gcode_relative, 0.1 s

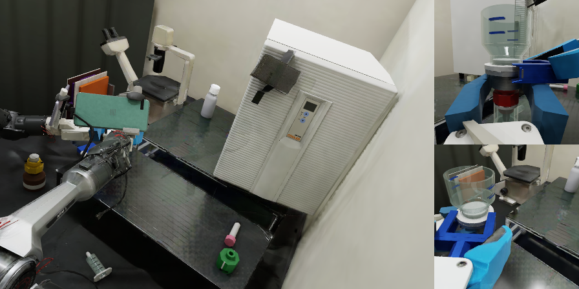R 359 -110 309, 78 53 -34, 56 -83 0, 74. L 404 -78 283, 55 -81 20, -83 -56 1, 43. Camera -253 -536 786, 83 21 -51, 40 -87 29

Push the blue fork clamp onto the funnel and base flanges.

T1 G91 G1 X0.0 Y0.0 Z0.0 A0.0 B0.0 C0.0 S33.7
T2 G91 G1 X0.0 Y0.0 Z0.0 A0.0 B0.0 C0.0 S0.0
